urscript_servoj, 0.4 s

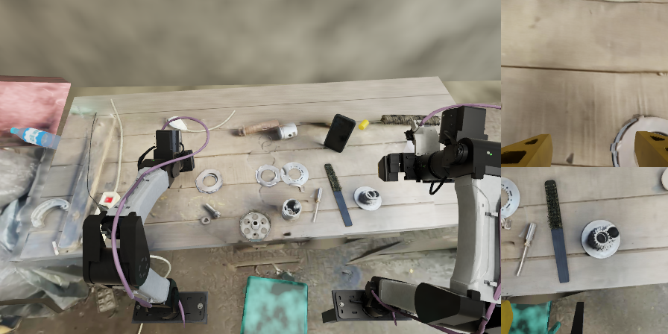R joints -12 76 97 -84 -5 -11, 270 -332 312, 46 0 -89, 0 -100 0, 94. L joints -3 92 63 -20 -7 -9, 429 290 141, 65 9 -75, 15 -99 1, 49. Camera -83 47 898, 53 1 -85, -1 -100 -1
servoj([-0.2108, 1.3333, 1.6930, -1.4659, -0.0932, -0.1876]) # right
rq_move(0) # right
servoj([-0.0512, 1.6135, 1.0965, -0.3453, -0.1287, -0.1552]) # left
rq_move(123) # left

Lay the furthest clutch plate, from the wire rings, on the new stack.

servoj([-0.0394, 1.6135, 1.1301, -0.3856, -0.1172, -0.1366]) # left
rq_move(121) # left
